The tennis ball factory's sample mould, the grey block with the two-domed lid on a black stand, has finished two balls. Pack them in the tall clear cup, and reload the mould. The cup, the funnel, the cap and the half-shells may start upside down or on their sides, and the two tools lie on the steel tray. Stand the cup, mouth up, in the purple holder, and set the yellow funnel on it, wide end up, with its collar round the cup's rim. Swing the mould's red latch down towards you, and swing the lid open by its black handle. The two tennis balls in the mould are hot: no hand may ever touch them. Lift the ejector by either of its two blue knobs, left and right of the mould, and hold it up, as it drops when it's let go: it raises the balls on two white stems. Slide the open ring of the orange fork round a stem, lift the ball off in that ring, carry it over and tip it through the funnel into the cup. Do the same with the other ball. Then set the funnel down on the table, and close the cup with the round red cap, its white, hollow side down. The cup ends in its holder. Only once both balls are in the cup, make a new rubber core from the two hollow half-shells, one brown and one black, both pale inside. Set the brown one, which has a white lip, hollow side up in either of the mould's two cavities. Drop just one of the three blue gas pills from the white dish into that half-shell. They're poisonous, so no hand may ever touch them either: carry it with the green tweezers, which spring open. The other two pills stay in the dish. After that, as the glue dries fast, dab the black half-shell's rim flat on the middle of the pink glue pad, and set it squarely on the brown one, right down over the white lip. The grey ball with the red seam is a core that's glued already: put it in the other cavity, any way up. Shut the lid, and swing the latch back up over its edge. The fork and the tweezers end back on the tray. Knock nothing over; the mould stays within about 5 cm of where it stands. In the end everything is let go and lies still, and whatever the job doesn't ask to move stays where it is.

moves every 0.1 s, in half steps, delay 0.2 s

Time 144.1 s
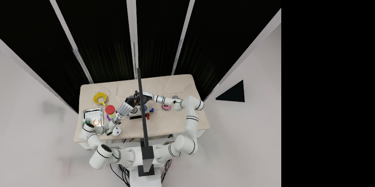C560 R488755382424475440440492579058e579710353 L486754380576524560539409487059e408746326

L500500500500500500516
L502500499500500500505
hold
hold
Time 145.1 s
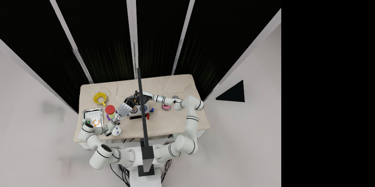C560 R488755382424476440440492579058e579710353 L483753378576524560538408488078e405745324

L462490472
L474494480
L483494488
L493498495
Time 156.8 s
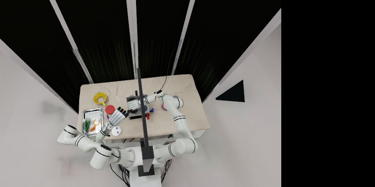C560 R479805390500600500406500466058e549714356 L475746355578543545543410510079e390723314

R503500500500500500505
hold
hold
hold
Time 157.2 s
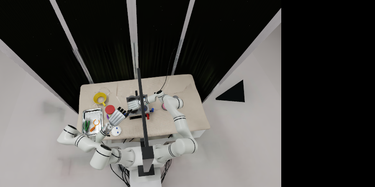C560 R479806390500600500406500466069e549714356 L475746355578543545543410510079e390723314

R501488502
R501476502
R508456504501502502500
R517444505500506503500
R545446515500514503500
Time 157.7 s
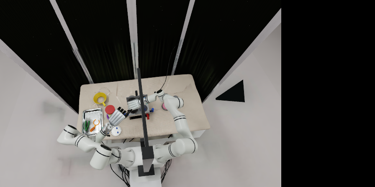C560 R481802389501600500406501465069e552709356 L475746355578543545543410510079e390723314

R566456518498520504500
R598474529495530504500
R615484533495534504500
R624496539497536503500
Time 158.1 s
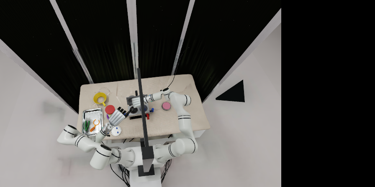C560 R494793393499600499402499478069e562700354 L475746355578543545543410510079e390723314

R628504540498538501500
R631516543498540501512
R627522546498540501512
R625530546497540500507
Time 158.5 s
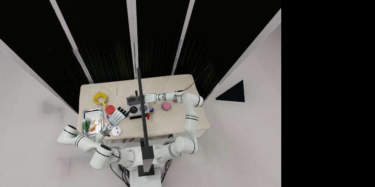C560 R520794401497600498400497504074e577698351 L475746355578543545543410510079e390723314

R624534548499540498500
R623538550500538497500
R621542551502538499500
R618546551502538499500
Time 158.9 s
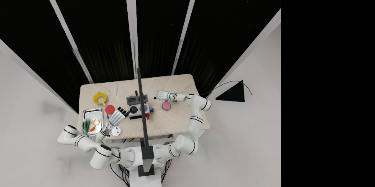C560 R546801411498600498405499532078e587704349 L475746355578543545543410510079e390723314

R616548550500540497500
R599542546500534497500
R587538540502530499500
R560526529502520499500
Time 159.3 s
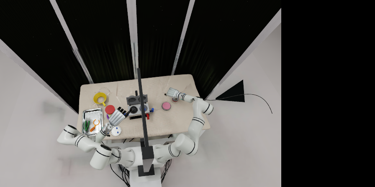C560 R569810421499600499417500555078e592713347 L475746355578543545543410510079e390723314

R537516517502514499500
R515506509
R505502503
R498498504
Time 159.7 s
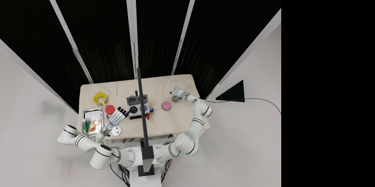C560 R578814425501600500423501563078e593718347 L475746355578543545543410510079e390723314

R498498504
hold
hold
hold
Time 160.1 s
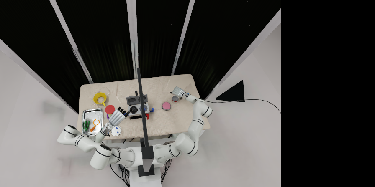C560 R578814425501600500423501564078e593719347 L475746355578543545543410510079e390723314

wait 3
R500510500500500500496
R500520500
R500528500
R502526499
R502524499
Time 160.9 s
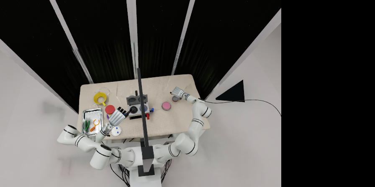C560 R578817426500600500424500564078e593722347 L475746355578543545543410510079e390723314

R502514499
R502512499
R503514497
R502518496
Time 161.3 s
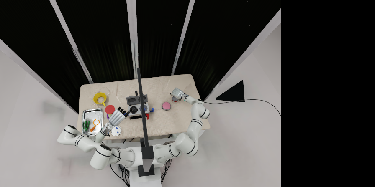C560 R578820426500600501424500565078e592727347 L475746355578543545543410510079e390723314

R502516499
R502516499
R503510497
R502506496500498500461
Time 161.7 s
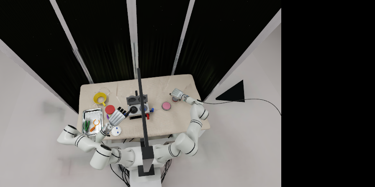C560 R578823426500600500424500565078e591729346 L475746355578543545543410510079e390723314

R502502499500498500461
R500502497499500498485
R502502499499500498485
R500502497499500498485
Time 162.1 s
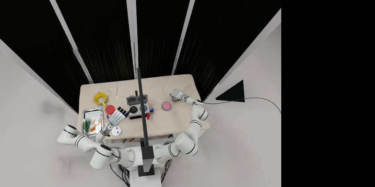C560 R578824426500600501423499564060e591731346 L475746355578543545543410510079e390723314

hold
hold
hold
hold
